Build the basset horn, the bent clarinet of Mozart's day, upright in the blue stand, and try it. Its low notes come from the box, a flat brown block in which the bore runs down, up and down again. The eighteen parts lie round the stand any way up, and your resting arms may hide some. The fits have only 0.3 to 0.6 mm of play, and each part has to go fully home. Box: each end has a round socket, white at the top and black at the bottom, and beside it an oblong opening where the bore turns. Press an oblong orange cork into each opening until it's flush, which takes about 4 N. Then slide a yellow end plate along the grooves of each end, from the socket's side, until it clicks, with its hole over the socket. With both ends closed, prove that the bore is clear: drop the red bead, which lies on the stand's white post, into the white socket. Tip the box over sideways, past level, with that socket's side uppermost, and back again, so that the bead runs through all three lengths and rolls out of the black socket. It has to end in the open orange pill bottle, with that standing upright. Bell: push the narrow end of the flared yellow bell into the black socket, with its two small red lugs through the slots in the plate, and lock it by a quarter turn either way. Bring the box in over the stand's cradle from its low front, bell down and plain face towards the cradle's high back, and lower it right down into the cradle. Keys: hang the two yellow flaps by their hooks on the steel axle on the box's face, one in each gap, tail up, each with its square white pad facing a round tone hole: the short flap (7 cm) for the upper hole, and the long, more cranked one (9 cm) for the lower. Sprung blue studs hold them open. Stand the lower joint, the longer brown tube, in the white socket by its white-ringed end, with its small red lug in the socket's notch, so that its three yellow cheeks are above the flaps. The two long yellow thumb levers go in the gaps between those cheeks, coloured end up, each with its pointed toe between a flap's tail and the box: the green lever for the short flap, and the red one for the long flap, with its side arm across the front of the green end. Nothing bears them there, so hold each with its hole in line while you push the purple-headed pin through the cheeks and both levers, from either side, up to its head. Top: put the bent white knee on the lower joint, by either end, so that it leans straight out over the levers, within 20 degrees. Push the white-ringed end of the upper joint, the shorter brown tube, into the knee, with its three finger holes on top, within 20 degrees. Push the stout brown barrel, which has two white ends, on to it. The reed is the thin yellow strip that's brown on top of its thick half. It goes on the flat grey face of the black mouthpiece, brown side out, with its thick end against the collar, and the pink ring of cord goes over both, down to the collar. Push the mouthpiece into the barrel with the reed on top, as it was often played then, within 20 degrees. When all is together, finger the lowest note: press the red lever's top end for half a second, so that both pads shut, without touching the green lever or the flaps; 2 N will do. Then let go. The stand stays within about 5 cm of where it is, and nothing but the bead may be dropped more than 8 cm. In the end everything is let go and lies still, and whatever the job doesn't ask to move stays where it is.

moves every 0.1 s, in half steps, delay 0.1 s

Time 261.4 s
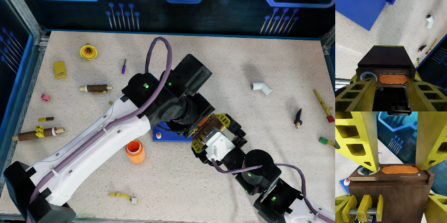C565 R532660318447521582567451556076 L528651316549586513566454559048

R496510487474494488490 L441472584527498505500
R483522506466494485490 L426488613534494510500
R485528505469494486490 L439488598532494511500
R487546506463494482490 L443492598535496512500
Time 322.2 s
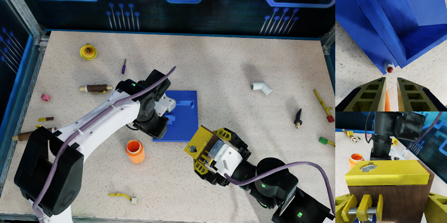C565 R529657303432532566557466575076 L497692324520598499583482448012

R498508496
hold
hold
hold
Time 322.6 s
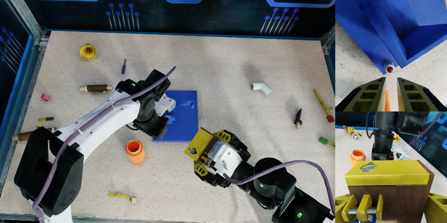C565 R530658303432534565557468576076 L497692324520598499583482448012

hold
L502510499
L504518500
L505524497
L505528496
L503528492
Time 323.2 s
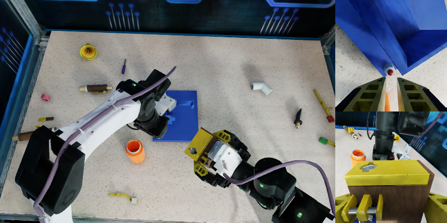C565 R530658303432534565557468576076 L498693325521598500583482448012

L501532488
L502536486
L500538482495500504500
L498534481494500505500
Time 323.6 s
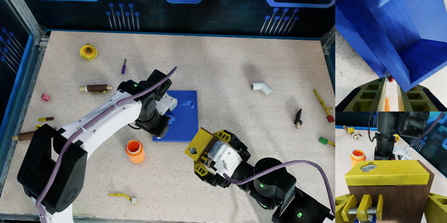C565 R530658303432534565557468576076 L499694327522598501583482447012

L495528480493500503500
L494528478491500504500
L493528477491500504500
L495528476492500506500
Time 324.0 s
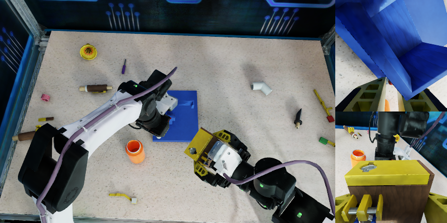C565 R530658303432534565557468576076 L499695327523597502583482447012

L491526478492498506500
L491524476490498507500
L489522472487500506500
L488520470488500508500
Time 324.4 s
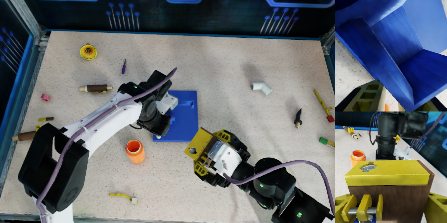C565 R529658303432534565557468576076 L500696329524597504583482447012

L488518470488500508500
L486518471488500508500
L487518468486500509500
L487518468486500509500
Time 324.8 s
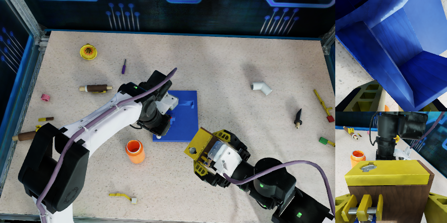C565 R529658303432534565557468576076 L500696329524597505583482447012

L487518468486500509488
L487518468486500509488
L487518468486500509500
L487518468486500509500
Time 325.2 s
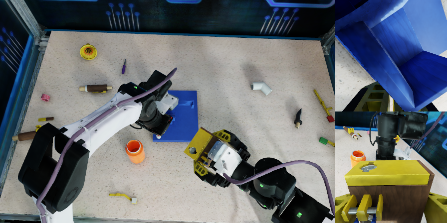C565 R529658303432534565557468576076 L500696329524597505583482447000

L485518469486500509500
L487518468486500509500
L487518468486500509500
L487518468486500509500
L487518468486500509500
L487518468486500509500
L487518468486500509500
L487518468486500509500
L487518468486500509500
L487518468486500509500
L487518468486500509500
L487518468486500509500
L487518468486500509500
L487518468486500509500
L487518468486500509500
L488504479491500504514
L489490492495498503512
L484486485493498503509
L482482480492500506500
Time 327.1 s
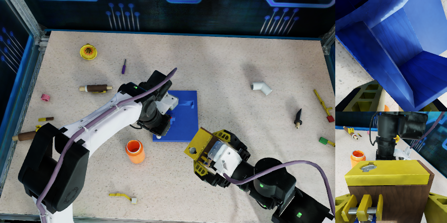C565 R529658303432534565557468576076 L500696329524597505583482447012

L477478476488500508500
L475472470486500509500
L473472471486500509500
L475474472488500508500
L479476475490500507500
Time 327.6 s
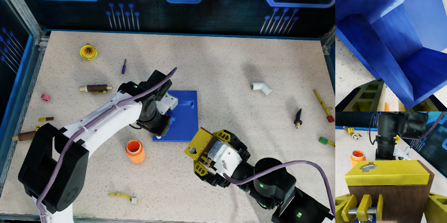C565 R529658303432534565557468576076 L500695328523597504583482447012

L479476475490500507500
L479476475490500507500
L480476476490500507500
L482478477492500506500
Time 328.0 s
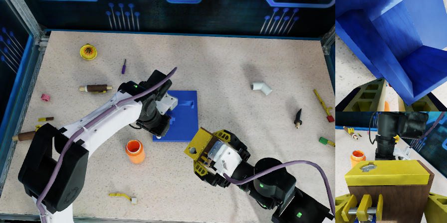C565 R529658303432534565557468576076 L499695328523597503583482448012

L484482481494500505500
L489484487
L499484503
L509484518510500493500
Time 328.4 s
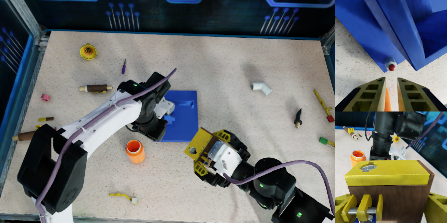C565 R529658303432534565557468576076 L496694322517598494584482449012

L514484524514500491500
L514484524514500491500
L514484524512500492500
L510490520510500493500
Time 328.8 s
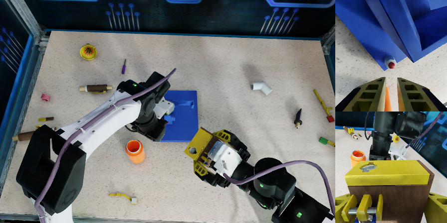C565 R529658303432534565557468576076 L496693322518598495584482449012

L507494514506500495500
L505496511
L501498506
hold
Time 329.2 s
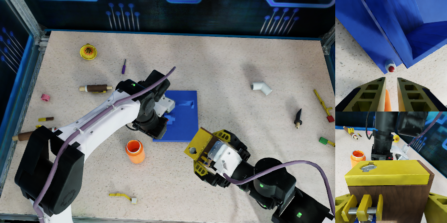C565 R529658303432534565557468576076 L497693324520598498584482449012

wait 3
L495474498
L490450498
L497460499
L505482493
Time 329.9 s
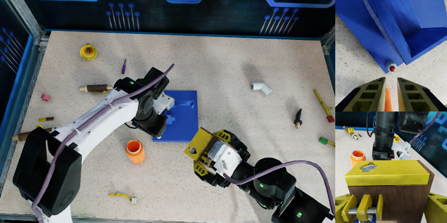C565 R529658303432534565557468576076 L497689326521598501584482448012

L506506484495502503500
L503522483491502504500
L501528484491502504500
L501532484491502504500
L501538484491502504500
L498544483492502506500
L498544483492502506500
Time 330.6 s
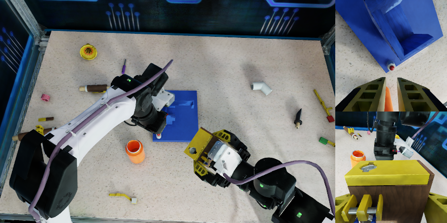C565 R529658303432534565557468576076 L497687327522598502584482448012

L501540484491502504500
L503534488491502504500
L502534486492502506500
L502534486492502506500
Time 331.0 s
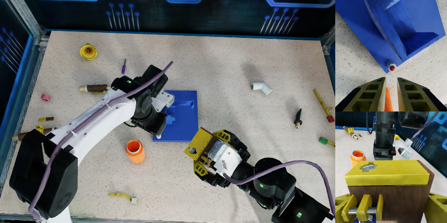C565 R529658303432534565557468576076 L497688326522598502584482448012

L502534486491502504500
L500532487491502504500
L500530487491500504500
L500520491495500503500
L502508495
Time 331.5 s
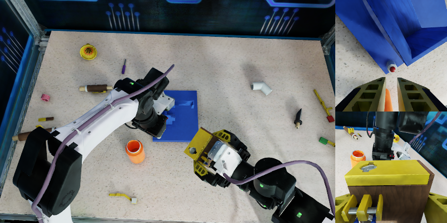C565 R529658303432534565557468576076 L497692325520598499584482448012

hold
hold
hold
hold
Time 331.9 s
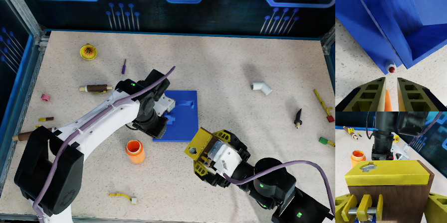C565 R529658303432534565557468576076 L497692325520598499584482448012

L502508499
L504516500
L506520499
L507522501
L507518501
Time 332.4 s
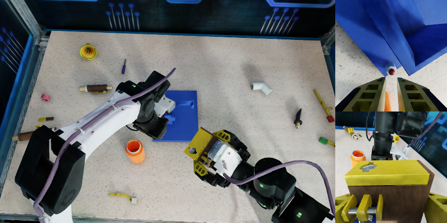C565 R529658303432534565557468576076 L497694324520598499583482448012

L505518502
L505518502
L504518500
L503516501
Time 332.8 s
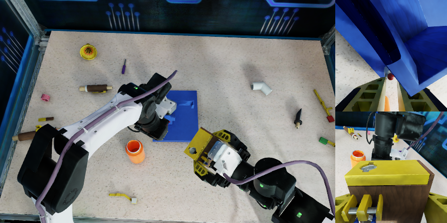C565 R529658303432534565557468576076 L498696324520598499583482447012

L501514502
L500512504
L500512504
L500512504
L500512504
L500512504
L500512504
L500512504
L500512504
L500510504
L500512504
L500512504
L500512504498498501488
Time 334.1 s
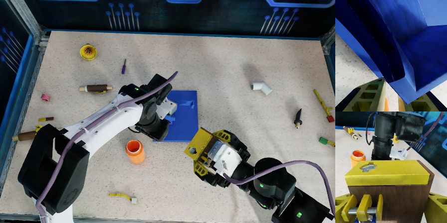C565 R529658303432534565557468576076 L498697324520598499583482447012

L500510504500498500488
L504510503497496499494
L504510503497496499495
L504510503497496499495
L504510503
L504510503
L504510503
L504510503
L504510503
L504510503
L504510503
L504510503
L504510503
L504510503
L504510503
L504510503
L504510503
L500470500499498498495
L499432498500500500495
L514392491500502496495
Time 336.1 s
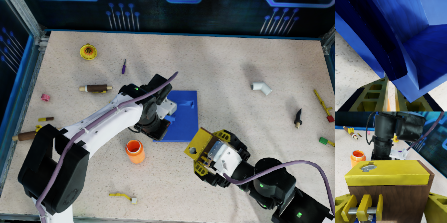C565 R529658303432534565557468576076 L498696325519598500583483447003

L525362483503504492500
L534342470504506489500
L537332451502506486500
L520364453501504488500
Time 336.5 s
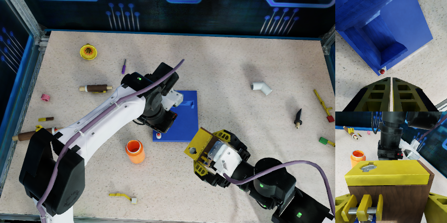C565 R529658303432534565557468576076 L503683326522598502582483445000

L515360444502504486500
L513356434504504485500
L522340421506506480500
L514362431507506481500
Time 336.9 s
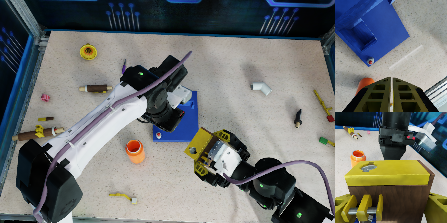C565 R529658303432534565557468576076 L508670321526597502580480443000

L510360424506506480500
L507370412504508476500
L511366395505510473500
L506386411504508476500
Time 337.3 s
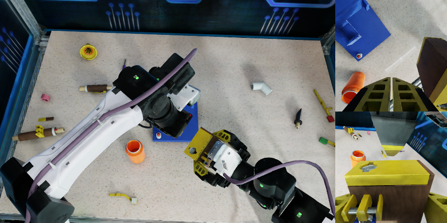C565 R529658303432534565557468576076 L513656312533594503576475440000

L503406423502506477500
L500432440502504481500
L500444445503504483500
L499450447503506483500
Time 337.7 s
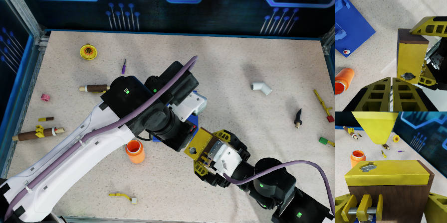C565 R529658303432534565557468576076 L515648303539592502572471438000

L501458462503504483500
L504464476506502484500
L506470484506502486500
L506472486506502486500
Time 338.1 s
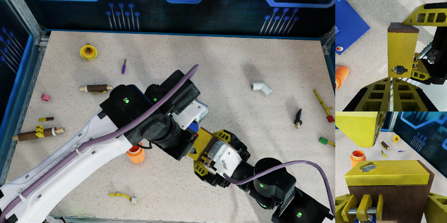C565 R529658303432534565557468576076 L516649299541591500571469437000

L506470488506502486500
L506470488507502488500
L503464488507502488500
L500462487507504488500
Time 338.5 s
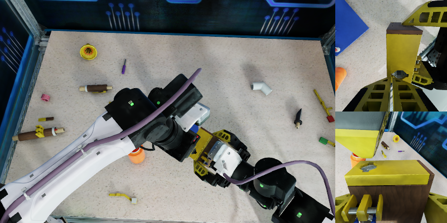C565 R529658303432534565557468576076 L518651299541591500571468438000

L497460488507502488500
L497460488507502488500
L497460488507502488500
L495458489507502488500
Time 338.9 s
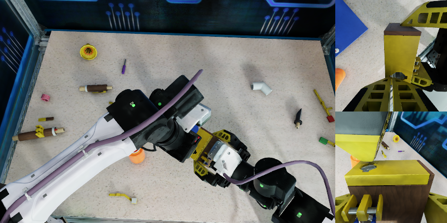C565 R529658303432534565557468576076 L518651298542591501571468437000

L495460489506502490500
L497472490505502491500
L499486494
L503498496
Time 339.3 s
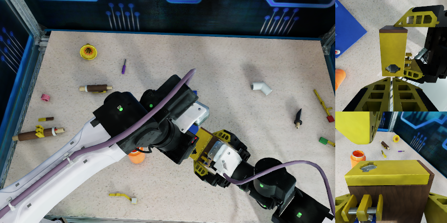C565 R529658303432534565557468576076 L517646297546589503569467436000

hold
L501504502
L501504502
L501504502
L501504502
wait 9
L488502530506500508514
L477500558512500512513
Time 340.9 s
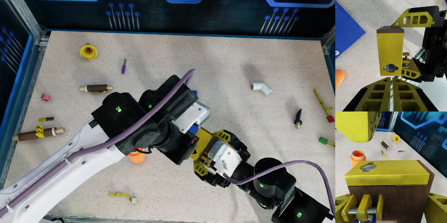C565 R529658303432534565557468576076 L518645297547588503569466436001

L476498565514502515510
L464512577518502520500
L457526576518504524500
L452538576517506527500
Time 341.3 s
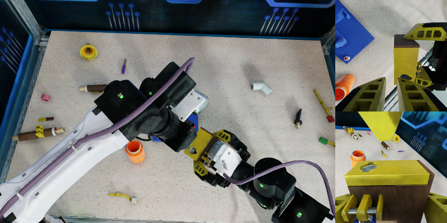C565 R529658303432534565557468576076 L516646305544589508569471434013

L453552574517506527500
L457562567517506525500
L460568564518506523500
L462584556514504520500
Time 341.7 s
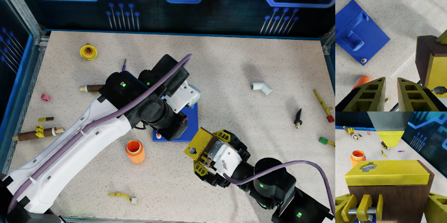C565 R529658303432534565557468576076 L510654314536593512570482431013

L463590551513504518500
L465590548513504518500
L465586543514504515500
L464582542515504513500
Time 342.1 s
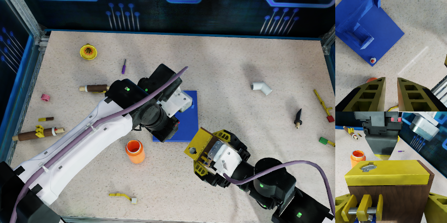C565 R529658303432534565557468576076 L505668318529595513570488430013

L463582538513502514500
L465570534514502511500
L473556531513502509500
L477548526513502509500
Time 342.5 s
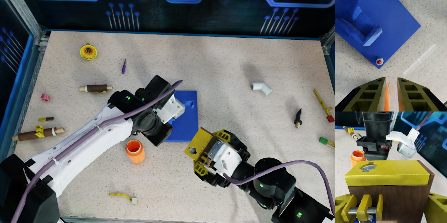C565 R529658303432534565557468576076 L501681320525596514570493429013

L479538526511502508500
L480528523509502509500
L482524522508500507500
L484526517506500508500
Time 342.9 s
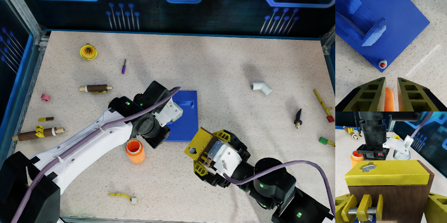C565 R529658303432534565557468576076 L499686321524595517569496428013

L483532515504498509500
L484530512503498510500
L485532514502498508500
L484534512502500508500
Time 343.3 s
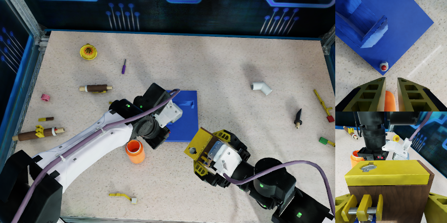C565 R529658303432534565557468576076 L499688322525595519569496427013

L483530510502500508500
L483522510502500508500
L484516512502498508500
L486514511502498508500
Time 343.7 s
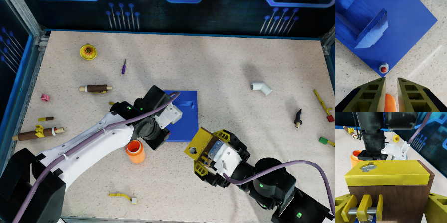C565 R529658303432534565557468576076 L499690322525595519568497427013

L483514510500498509500
L482514509500498509500
L484512508500498509500
L489506505501500506500
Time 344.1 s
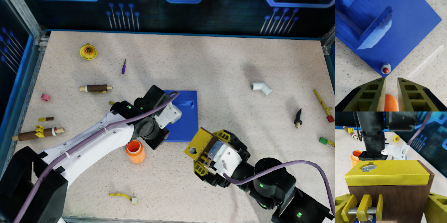C565 R529658303432534565557468576076 L498692323523595519569498428013

L495502503
hold
hold
hold
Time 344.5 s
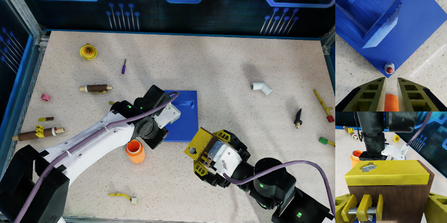C565 R529658303432534565557468576076 L497692323521596520569500428013

hold
L501506502
L501514506
L501514506
L505514506
L510510506
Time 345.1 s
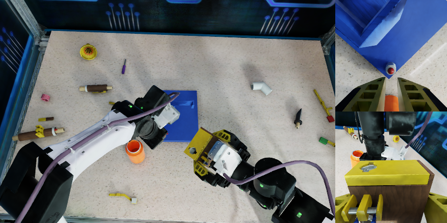C565 R529658303432534565557468576076 L497695323520596518569499428013

L512510507
L512512506
L512514506
L512514506
